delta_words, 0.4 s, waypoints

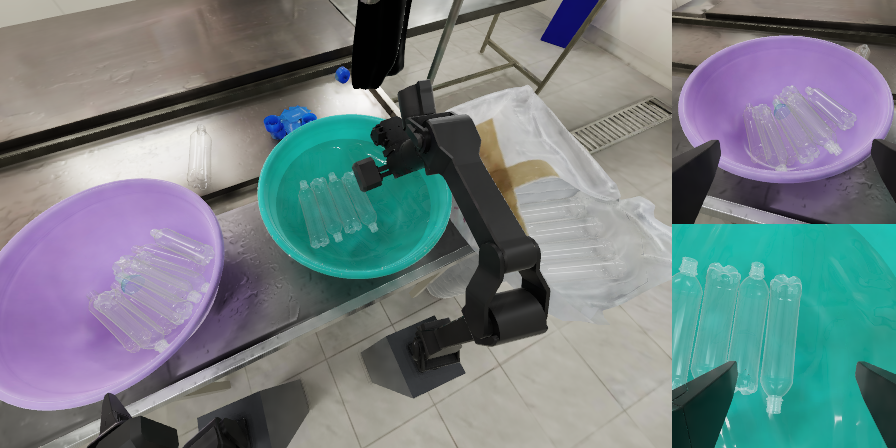R 111 490 407, -23 86 46, 90 1 44, 69. L -276 342 -62, -57 44 69, 77 1 63, 86. Camera 716, 0 88 48, 100 0 0

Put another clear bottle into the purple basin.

R left 29 down 137 away 22 tipaway 1 cw 6 open 1 L right 0 tipaway 0
